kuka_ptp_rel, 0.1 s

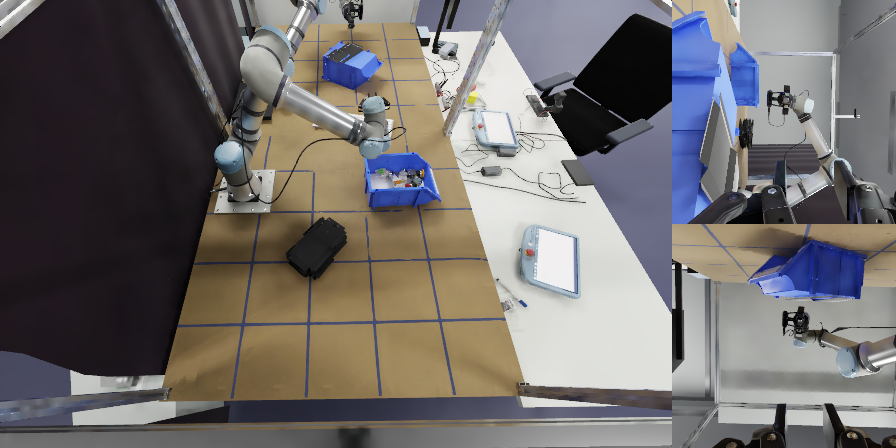R joints 81 -62 90 -44 -11 13, 585 -66 274, -1 100 -6, -100 -2 -6, 28. L joints -31 -155 -33 -177 52 91, 537 697 233, 15 -99 8, 4 8 100, 35. Camera 421 -1131 1018, 0 49 -87, 100 -1 -1

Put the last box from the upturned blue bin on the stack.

R: PTP_REL {A1 3.53, A2 0.84, A3 0.03, A4 0.51, A5 5.09, A6 4.98}
L: GRIP(35.5)
